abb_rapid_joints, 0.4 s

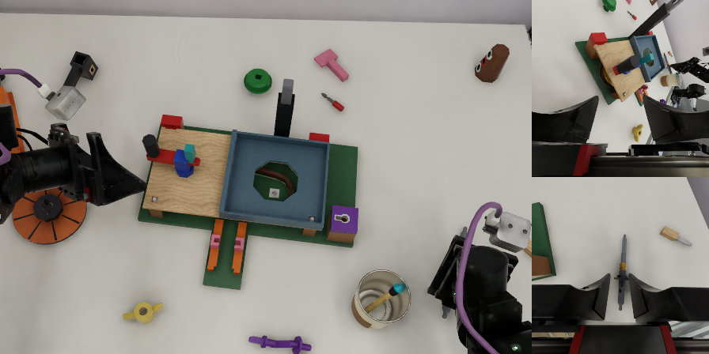R joints 14 43 16 -16 26 24, 230 -312 51, 74 -26 -62, -36 -93 -3, 38. L joints 6 94 53 -8 55 2, 361 206 103, 46 -78 -44, -48 -63 61, 91. Camera -12 22 863, 44 -4 -90, -1 -100 4
T_ROB_R: MoveAbsJ [13.8,42.8,15.8,-15.6,26.1,23.8], vmax, fine, tool0;
T_ROB_R: g_MoveTo 38.5;
T_ROB_L: MoveAbsJ [6.4,94.2,52.7,-8.2,55.3,1.6], vmax, fine, tool0;
T_ROB_L: g_MoveTo 90.6;

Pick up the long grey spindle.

T_ROB_R: MoveAbsJ [13.6,44.4,15.2,-13.6,28.9,24.5], vmax, fine, tool0;
T_ROB_R: g_MoveTo 39.9;
T_ROB_L: g_MoveTo 91.0;
